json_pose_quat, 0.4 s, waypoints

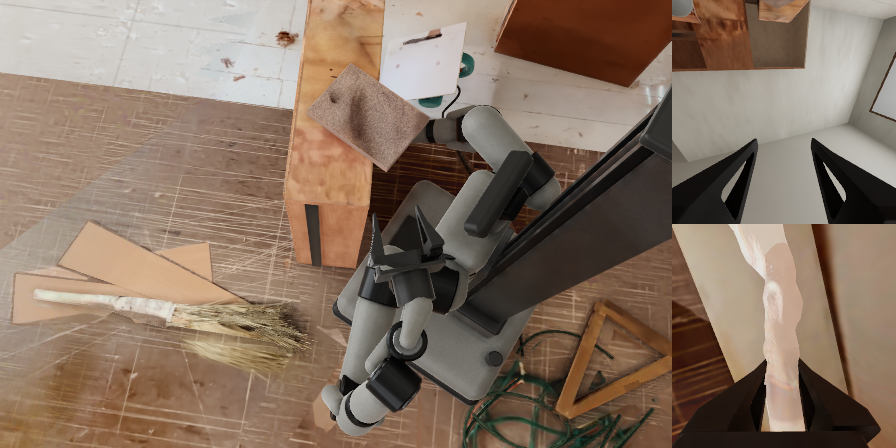R 408 -129 65, 6 39 -92, 97 19 14, 33. L 116 167 911, 70 -72 3, 72 70 0, 64. Camera 42 448 1743, 17 -25 -95, -83 -55 0
{"right": {"position": [0.408, -0.129, 0.065], "rotation": [0.103, -0.613, -0.764, -0.173], "gripper": 0.033}, "left": {"position": [0.116, 0.167, 0.911], "rotation": [0.661, 0.271, 0.642, -0.278], "gripper": 0.064}}

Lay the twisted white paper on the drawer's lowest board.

{"right": {"position": [0.407, -0.125, 0.050], "rotation": [0.103, -0.614, -0.763, -0.175], "gripper": 0.000}, "left": {"position": [0.108, 0.174, 0.911], "rotation": [0.671, 0.276, 0.629, -0.280], "gripper": 0.065}}
